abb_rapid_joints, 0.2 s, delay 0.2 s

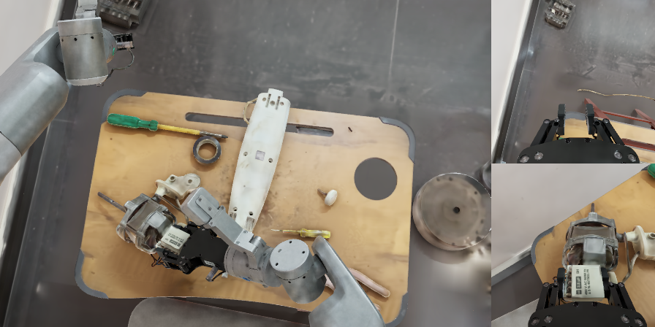R joints 6 13 -48 -85 12 30 31, 277 137 96, 10 81 -57, 88 -33 -33, 43. L joints -50 35 60 -63 -103 37 49, 590 314 149, 44 14 -89, 30 -96 0, 25. Camera 150 -12 1222, 25 5 -97, 20 -98 0
T_ROB_R: MoveAbsJ [5.6,13.5,-48.3,-84.9,12.4,29.9,30.5], vmax, fine, tool0;
T_ROB_R: g_MoveTo 42.9;
T_ROB_L: MoveAbsJ [-50.0,35.2,60.5,-62.9,-103.0,36.8,49.4], vmax, fine, tool0;
T_ROB_L: g_MoveTo 24.7;

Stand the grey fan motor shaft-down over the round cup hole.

T_ROB_R: MoveAbsJ [19.8,10.3,-52.7,-88.7,11.5,58.0,35.9], vmax, fine, tool0;
T_ROB_R: g_MoveTo 0.0;
T_ROB_L: g_MoveTo 25.1;
